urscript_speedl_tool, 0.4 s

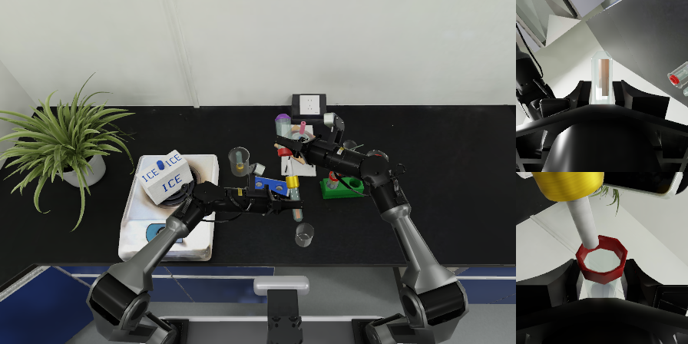R 55 569 485, -82 19 55, -47 -76 -45, 38. L 79 656 364, 97 22 5, -21 81 55, 22. Camera 998, -1 82 57, 100 2 0

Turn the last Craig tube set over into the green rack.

speedl(in_tool([0.001, 0.001, -0.001, 0.00, -0.01, 0.00]), a=5) # right
rq_move(255) # right
speedl(in_tool([0.002, -0.001, 0.001, 0.00, 0.00, 0.00]), a=5) # left
rq_move(255) # left
